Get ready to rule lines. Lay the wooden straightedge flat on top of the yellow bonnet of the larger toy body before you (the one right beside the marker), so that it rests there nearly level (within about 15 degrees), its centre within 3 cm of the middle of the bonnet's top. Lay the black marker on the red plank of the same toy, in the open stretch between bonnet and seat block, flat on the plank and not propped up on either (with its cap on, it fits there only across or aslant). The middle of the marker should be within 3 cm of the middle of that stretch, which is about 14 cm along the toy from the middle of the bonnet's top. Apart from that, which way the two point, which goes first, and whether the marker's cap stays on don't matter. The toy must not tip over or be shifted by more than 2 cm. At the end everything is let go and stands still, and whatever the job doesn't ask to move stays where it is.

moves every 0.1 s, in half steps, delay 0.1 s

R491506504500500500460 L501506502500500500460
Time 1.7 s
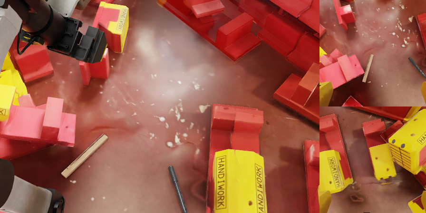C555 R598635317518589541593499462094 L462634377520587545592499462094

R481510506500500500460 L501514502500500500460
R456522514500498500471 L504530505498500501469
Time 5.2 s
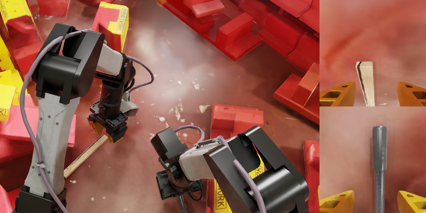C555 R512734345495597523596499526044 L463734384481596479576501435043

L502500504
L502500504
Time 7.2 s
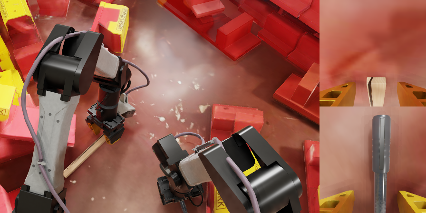C555 R513739344495597523596499528044 L461739386482596481576501435043

R505500502 L492506486
R505500502 L492504486
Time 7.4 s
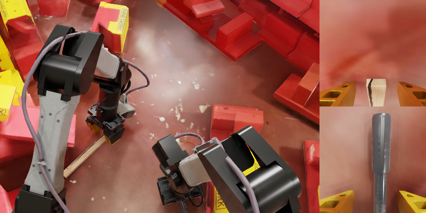C555 R513739344495597523596499528044 L461740386482596481576501435043

R506500504 L492504486
R506500504 L492504486
R505500502 L492504486
R505500502 L493504488
R505500502 L494502491
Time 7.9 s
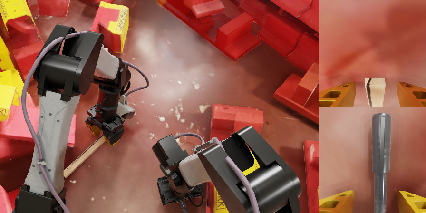C555 R513739344495597523596499528044 L460740385482596480576501435043

R503500503 L496502495
L496502495
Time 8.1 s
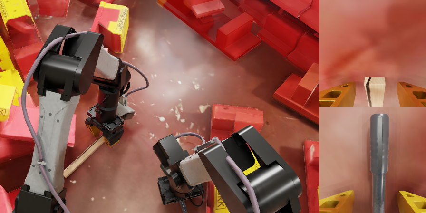C555 R513739344495597523596499527044 L460740385481596480576501435043

L496502495
L496502495
R500500500500500500460 L496502495500498500466
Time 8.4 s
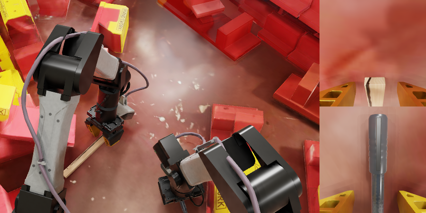C555 R513739344495597523596499527044 L460740385481596480576501435043

R500498500500500500460 L496502495500498500466
R500498500500500500480 L498498496499498498484
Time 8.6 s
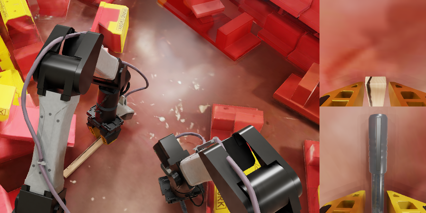C555 R513739344495597523596499527016 L460740385481596480576501435021

R500500500500500500488 L500498496499498498492
R500498500500500500488 L501498497499498498492
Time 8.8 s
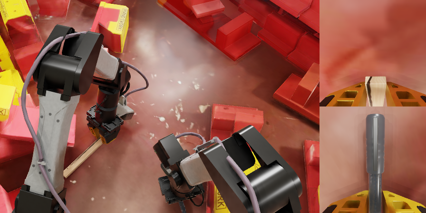C555 R513739344494597523596499527012 L460740385481596480576501435018

R500500500500500500488 L501498497499498498492
hold
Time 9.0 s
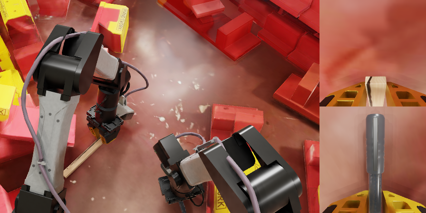C555 R513739344494597523596499527012 L460740385481596480576501435018

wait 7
R498488501 L503492497
R498478501 L505486496
R493448503 L515474494
R487418505501498502490 L526464489
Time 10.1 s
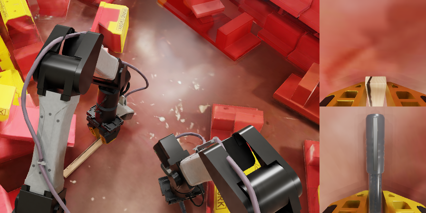C555 R514739343495598522596499527012 L460740385481596479576501435018

R478374526506486504490 L544448482
R463336554514474507490 L567432490507498495490
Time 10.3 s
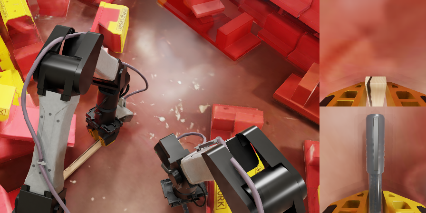C555 R515737340498599517596497527012 L459740383480595477576500435018

R464314588518452512490 L585418496510496494490
R476310607519438514490 L588416494512494493490
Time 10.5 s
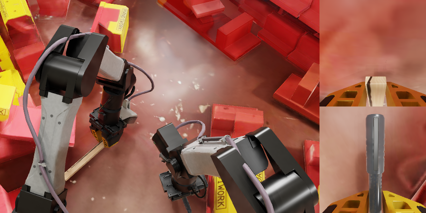C555 R514725342498599514594497534012 L463736380478594475575500434018

R508332622516426513490 L581420497512492493490
R532352627515418511490 L575422504511492491490
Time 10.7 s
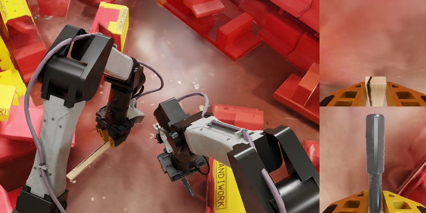C555 R514713350493599514588499547012 L468731377477594475574501433018

R565392623513414510490 L565428510513492490490
R588440611509410507490 L559432517513492490490
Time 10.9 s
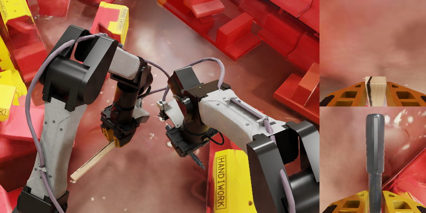C555 R519700361488598515579500561012 L472727375476594475575501433018

R611498578504406505490 L550440516513494490490
R619526560507404506490 L544450519513494490490
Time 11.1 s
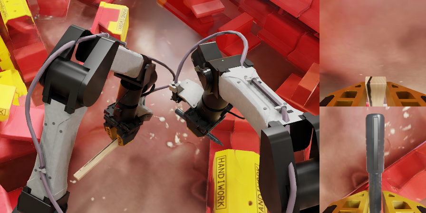C555 R529697369484598512566502575012 L474725375476594475575501434018

R610556533507406506490 L536458520511494489490
R601578520509410507490 L532462520511494489490
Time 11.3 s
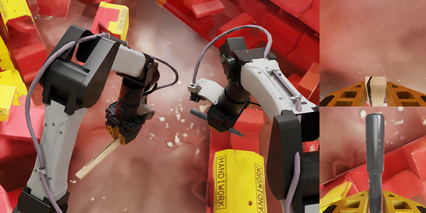C555 R541701373481598507550503586012 L475723375477594476575502434018

R565598506509428505490 L532464520511496489490
R538610504509446507490 L530464520511496489490
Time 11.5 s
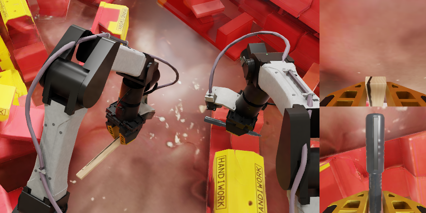C555 R551709375479598504533503594012 L475723375477594476576502435018

R511602489502464506490 L530464520511496491490
R494594479498478505490 L526470517510498492490
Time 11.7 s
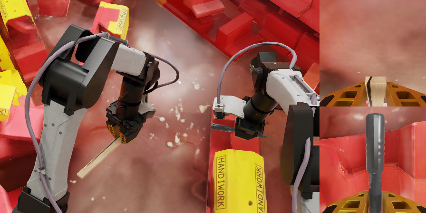C555 R555718376478597505522500598012 L476722376478595477576502435018

R485572480498486505490 L519482510507498495490
R487554484498492505490 L507494501
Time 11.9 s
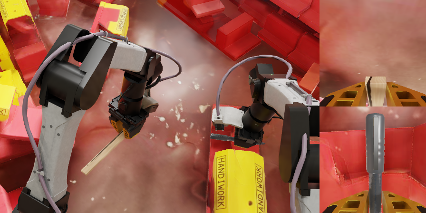C555 R556724375477597504517500599012 L478719377480596480576502436018

R486538486498496505490
R487530488
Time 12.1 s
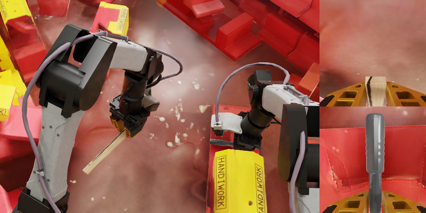C555 R555730374477597503515500599012 L479719377481596480577502436018

R487518490
R489510494
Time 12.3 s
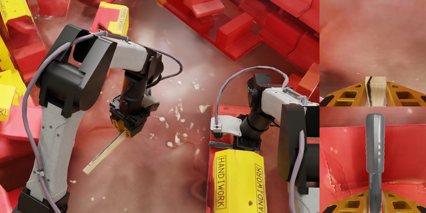C555 R555732373476597503515500599012 L479719377481596480577502436018

R490506496
R490504496
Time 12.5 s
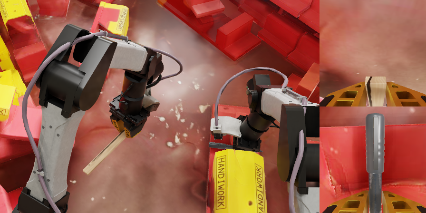C555 R555732373476597503515501599012 L479719377481596480577502436018

R490504496
R490504496
R490504496
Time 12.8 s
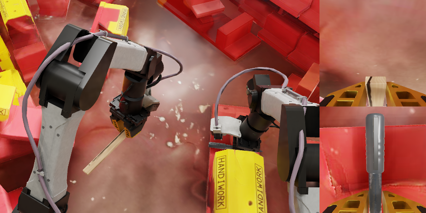C555 R555732373476597503515501599012 L479719377481596480577502436018

R492504497
R495502498
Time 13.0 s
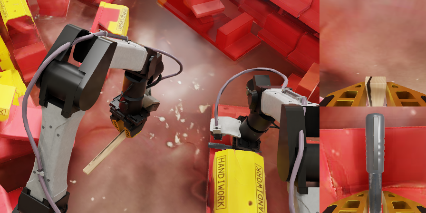C555 R555733373475597502515501599012 L479719377481596480577502436018

hold
hold
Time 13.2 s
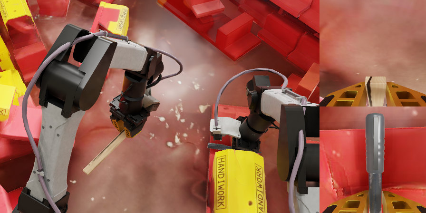C555 R554733372475597502515502599012 L479719377481596480577502436018

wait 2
R501496502502500499514 L503498497
R499494503502500499505 L507494495
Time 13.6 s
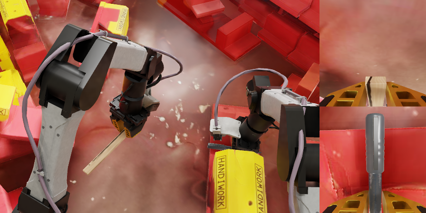C555 R554733372474597502515502599013 L479719377481596480577502436018

R500488504504500498515 L519482492500498500490
R499480509504500498509 L529472491500494500490
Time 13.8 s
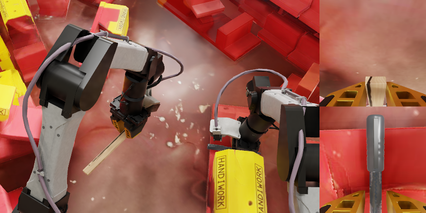C555 R554733372474597502515502599022 L480718377481596479577502436018

R499470513506500500507 L546460486501486497490
R499460518510500498500 L558454483503478497490
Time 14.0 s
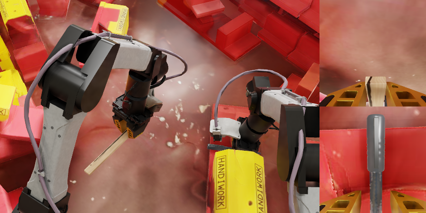C555 R554733372474597502515502599029 L482716375480595478577502436018

R499450518510500498500 L576446476505462496490
R499442518508500499500 L589440470505448496490
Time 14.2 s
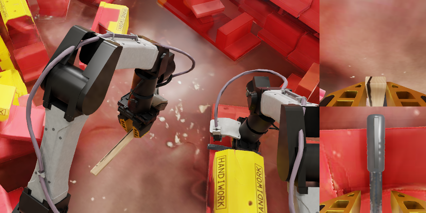C555 R554733372474597502515502599029 L486712374480595477579502439018

R501414519508500499500 L600438464505436496490
R501386523511500500500 L605440462503430497490
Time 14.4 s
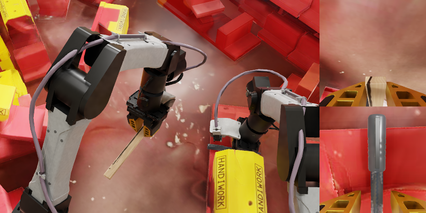C555 R554733371474597500515503599029 L493707371483596477585503448018

R511346539517500500500 L608442458503426497490
R520318548522500500500 L610446458501424497490
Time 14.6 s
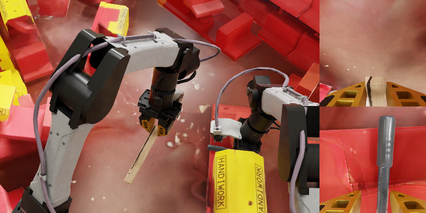C555 R554729369474597497514507599029 L502703368487596476592503461018

R548308545523510497500 L611452455499422498490
R578312538521522498500 L613458454497422499490
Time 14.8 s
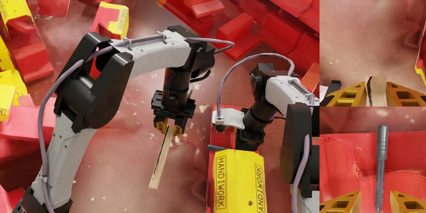C555 R554721370474597496514507599029 L509699366490597476596503473018

R616344520516538498500 L612472450494424500490
R635370508514548497500 L609484449493424503490
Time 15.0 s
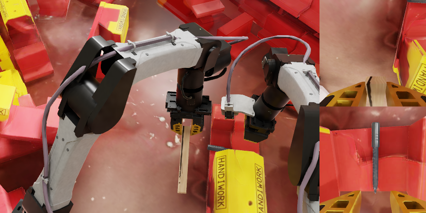C555 R561706372474597500519505598029 L521693362499597477600500493018

R630402497509550496500 L599508451490436506490
R618420493509546494500 L590526457489448509490
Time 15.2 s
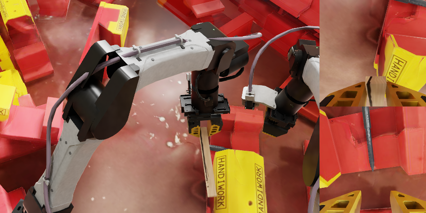C555 R572700371474597503531505595029 L530689358504597478600497509018

R595432496510534494500 L573544466489464509490
R580436496510524494500 L560554473490474508490
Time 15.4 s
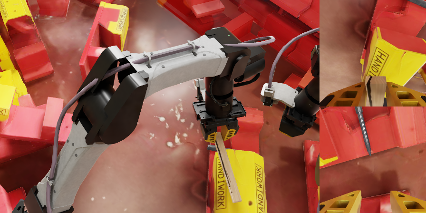C555 R581698369474597505542506591029 L538689355506597477598498520018

R561438501512516493500 L540558482492484507490
R545440505512510493500 L532560487493490505490
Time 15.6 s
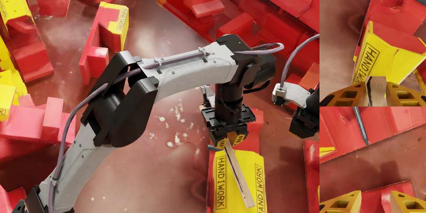C555 R586698368475597506547507588029 L542692353506597476597500525018

R529444508512506493500 L519558492495492504490
R519446510512504493500 L511556495495494504490
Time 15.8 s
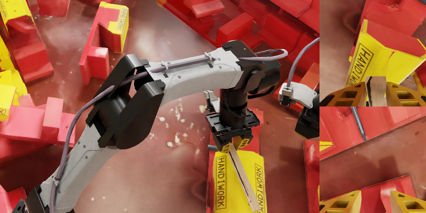C555 R589697368475597507549507587029 L544695352507597476596500527018

R516448508510502494500 L500552496494496507490
R516448508510502494500 L493554492493498509490
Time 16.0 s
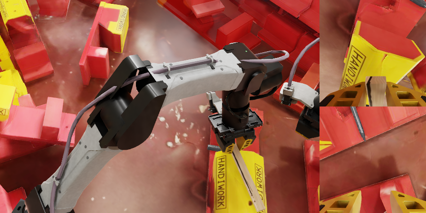C555 R589697368475597507549507587029 L546695352509597477596498528018

R517450510512502493500 L490552491493498509490
R516454508512502493500 L490548491493498509490
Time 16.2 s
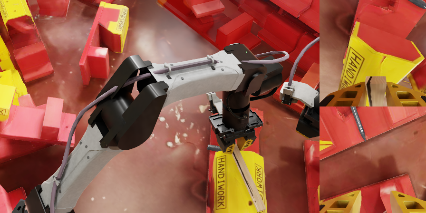C555 R589696368475597507549506587029 L547696353509597477596498528018

R514458507510502494500 L487546490493498509490
R510464504507502495500 L490544491493498509490
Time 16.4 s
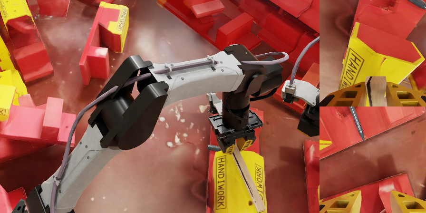C555 R590694368476597509549504587029 L547697353509597477596498528018

R506480504 L487542490493498509490
R502496499 L490542491493498509490
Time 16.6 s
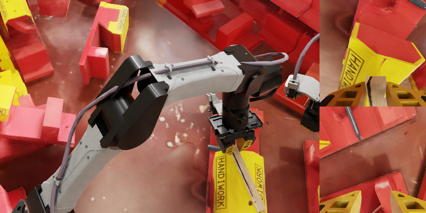C555 R591690369477597512550501587029 L546697353509597477596498528018

R501506497 L490536491493500509490
R501506497 L493524494496500506490
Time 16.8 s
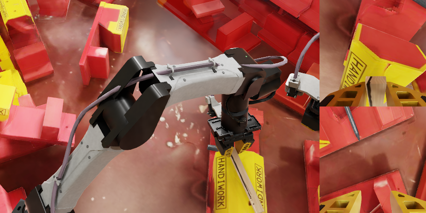C555 R591690369478597512550500587029 L546700352506597476596501528018

R499506498 L498508496
R499506498
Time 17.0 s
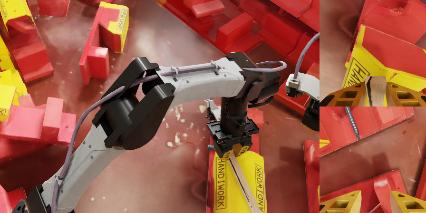C555 R591690369478597512550500587029 L545702351504597474596503528018

R499504498
R499504498
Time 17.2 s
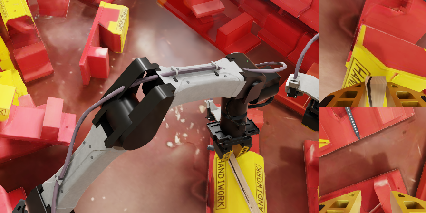C555 R591690369478597512550501587029 L545702351504597474596503528018

R499504498
R500504500
R500504500
R500504500
R500504500
R500504500
R500504500
R500504500
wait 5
L503494501499500498514
L503492501501500497507
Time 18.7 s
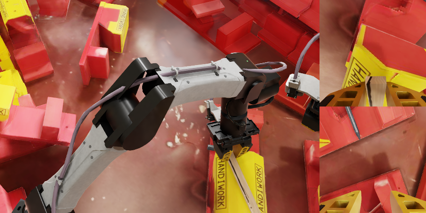C555 R591690369478597512550501587029 L545702351504597474596503528019

L503488501500500496533
L503484501500500496527
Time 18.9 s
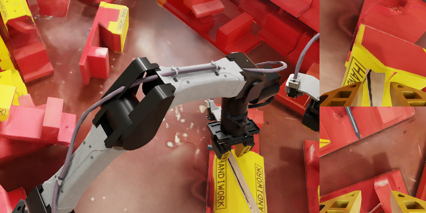C555 R591690369478597512550501587029 L545702351505597474596503528033

L503474503501500493514
L504464505503500492500
